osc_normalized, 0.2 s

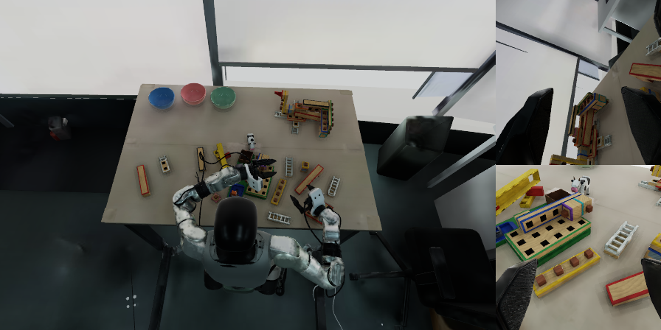R 258 -230 131, 78 56 -30, 58 -82 -1, 80. L 307 -112 236, 27 -96 -1, -39 -10 -92, 52. Camera -180 -18 1139, 48 0 -88, 4 -100 2

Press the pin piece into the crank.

[0.000, 0.000, 0.000, 0.007, -0.001, 0.004, -1.00, -0.056, -0.058, -0.039, 0.113, -0.149, -0.137, -0.29]
